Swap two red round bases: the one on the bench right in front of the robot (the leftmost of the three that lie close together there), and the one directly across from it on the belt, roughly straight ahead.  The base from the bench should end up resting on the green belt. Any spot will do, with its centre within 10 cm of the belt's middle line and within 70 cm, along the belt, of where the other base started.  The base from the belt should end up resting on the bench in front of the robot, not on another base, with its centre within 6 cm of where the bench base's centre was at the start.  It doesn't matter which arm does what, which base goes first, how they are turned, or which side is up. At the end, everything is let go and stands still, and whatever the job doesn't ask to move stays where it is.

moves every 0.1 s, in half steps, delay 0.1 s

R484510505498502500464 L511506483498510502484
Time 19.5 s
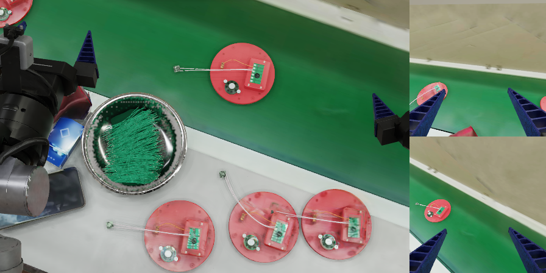C577 R579702314481558579597500524104e605674199 L445703341515527595599501485104e431698210

R467520509496506500464 L521512466495520506484
R451526512496506500478 L532522445493528511491
R449528512496504500500 L542524432491534513500e407472466
R447530512494504501500 L544528426491536513500e405464468
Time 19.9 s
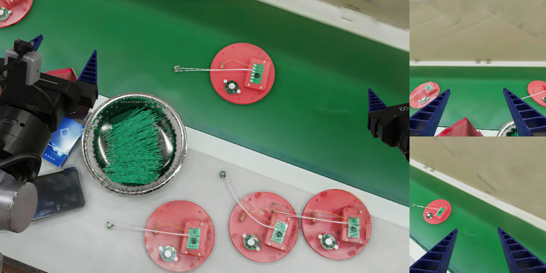C577 R573706316485560578598500519068e602678203 L450706332529531591595504469089e422695206

R449530514494506501500 L546526426491536513500
R449530514496506500500 L546530424491536513500
R451532512496504500500 L546528426491536513500
R451532512494504501500 L544530426489536513500
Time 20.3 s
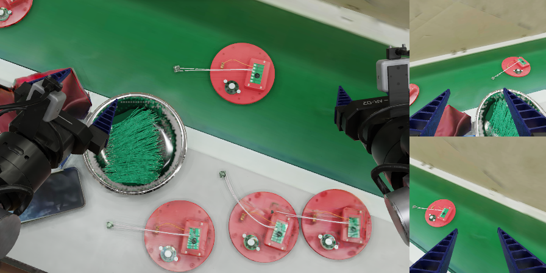C577 R564712319489563577599500514068e594683210 L460711317548540578582510444089e405688202

R453532512494506501500 L544530426491536513500
R451532512496506500500 L542532426491536513500
R453534512494506501500 L544532424489536511500
R453534512494506501500 L544530428491536511500
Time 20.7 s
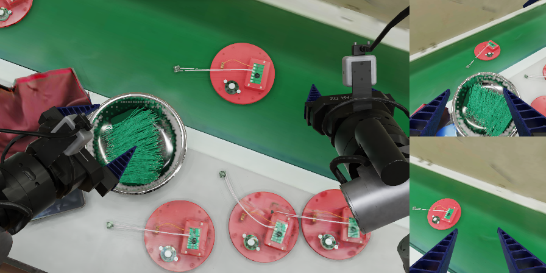C577 R555719322492566575600501509068e586688215 L469718301563551559563512423089e395680203

R455534514496506500500 L546528428493536513500
R453536510494506501500 L544530428491536513500
R455536512494506499500 L544530428491536511500
R455536512494504499500 L542532430491536511500
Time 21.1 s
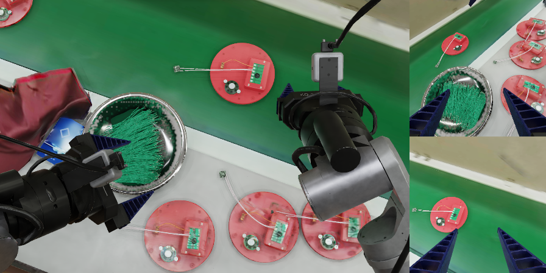C577 R546726324497568573600501504068e577691220 L478724286571560538539511409089e391676207

R455538510494506501500 L542536430491536513500
R457538512496506500500 L542536432491536513500
R457538512496506500500e474496528 L542536432491536511500
R461540509494506501500e481492532 L541536434491536511500
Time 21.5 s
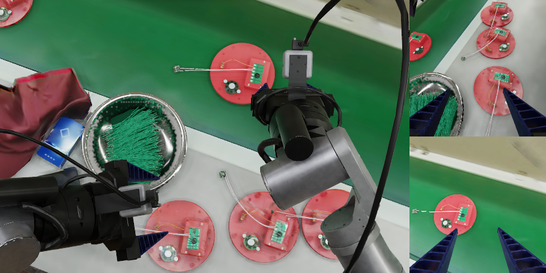C577 R537734327500571570600501499068e568692225 L487732271572568514513507401089e393677215

R461540511494504499500 L539536437491536511500
R467534509496506498500 L530526453493530509500
R472526506496506498500 L520520470495520506500e515500539
R484514503e500490522 L509510487498510504500e506496524
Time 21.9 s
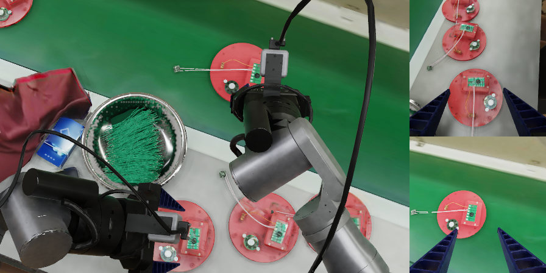C577 R531741329504574568600500494068e563691229 L494738259568573493489501401089e398679222

R494504502e513490517 L502502496
hold
hold
hold
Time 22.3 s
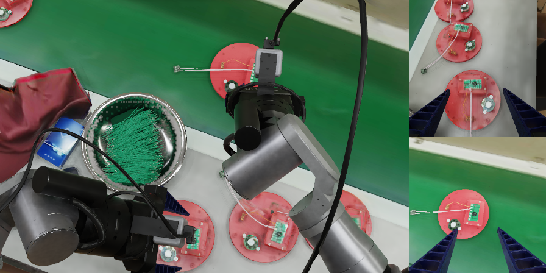C577 R529743329505574567600500493068e563690232 L494739258566574491486500401089e399679225

hold
R493520517 L505520510
R489538535 L509540517
R491548537 L517548513
R497552534e491480537 L523548506
R500542524e501480534 L520538500e515506513
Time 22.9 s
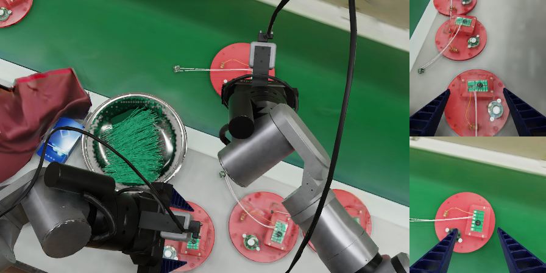C577 R527750336504574567600501493068e560688236 L497747261566574491486501401089e402681226

R505528518 L516530499e507498515
R501514508500500500460 L506516498500500500460
R498506500500500500460 L502506498500500500460
R494500501500498500460 L500500500500500500460
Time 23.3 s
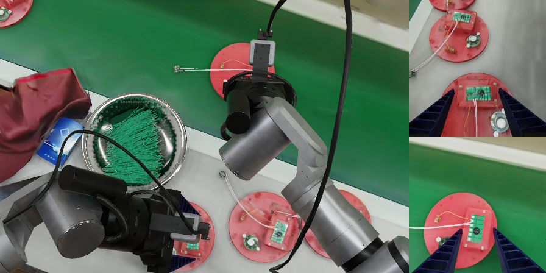C577 R528756338505574567600500493050e559686240 L499751260566574491486501401069e404682228

R496500500500500500460 L500500500500500500460
R496500500500500500460 L500500500500500500460
R496500498500500500460 L500500500500500500460
R496474498 L500476500
